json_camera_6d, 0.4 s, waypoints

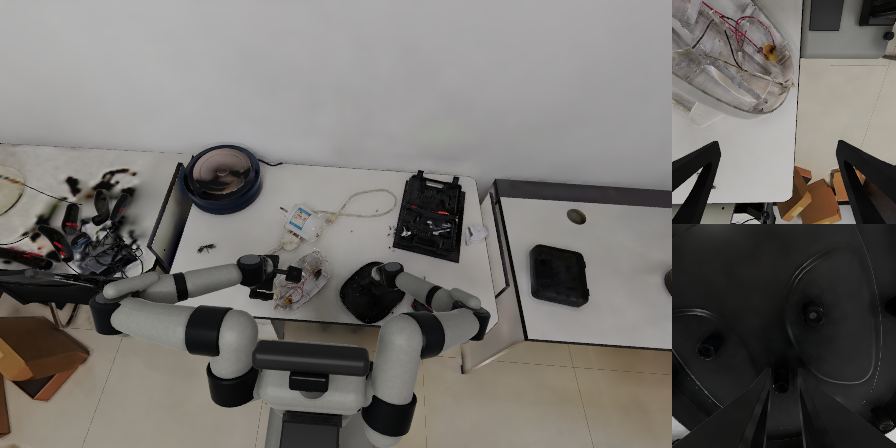R 145 230 1345, -1 53 85, -38 -79 48, 20. L -209 185 1140, -2 53 85, -7 85 -53, 89. Camera 1284, 2 -52 -85
{"right": {"position": [0.145, 0.230, 1.345], "rotation": [-0.926, 0.314, -0.210, -0.377, -0.790, 0.483], "gripper": 0.020}, "left": {"position": [-0.209, 0.185, 1.140], "rotation": [0.998, 0.069, -0.013, -0.066, 0.848, -0.526], "gripper": 0.089}}

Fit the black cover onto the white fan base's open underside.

{"right": {"position": [0.147, 0.230, 1.346], "rotation": [-0.926, 0.314, -0.210, -0.378, -0.788, 0.486], "gripper": 0.000}, "left": {"position": [-0.211, 0.183, 1.140], "rotation": [0.998, 0.069, -0.014, -0.066, 0.847, -0.527], "gripper": 0.089}}
